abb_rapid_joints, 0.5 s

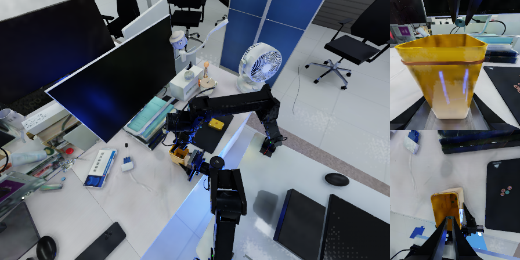R joints 42 122 121 -70 0 45, 357 28 144, 21 22 -95, -1 -97 -22, 10. L joints -58 127 43 72 -64 -12, 343 42 38, 98 12 -15, 12 -99 0, 58. Camera 153 222 735, 29 -44 -85, -83 -55 0
T_ROB_R: MoveAbsJ [42.3,121.7,121.4,-70.1,-0.4,45.0], vmax, fine, tool0;
T_ROB_R: g_MoveTo 9.7;
T_ROB_L: MoveAbsJ [-58.5,127.1,43.5,71.6,-64.2,-11.5], vmax, fine, tool0;
T_ROB_L: g_MoveTo 57.8;

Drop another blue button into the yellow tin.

T_ROB_R: MoveAbsJ [43.1,122.9,122.7,-69.2,0.0,46.0], vmax, fine, tool0;
T_ROB_R: g_MoveTo 23.4;
T_ROB_L: MoveAbsJ [-58.4,127.6,43.4,71.1,-63.3,-11.2], vmax, fine, tool0;
T_ROB_L: g_MoveTo 17.6;
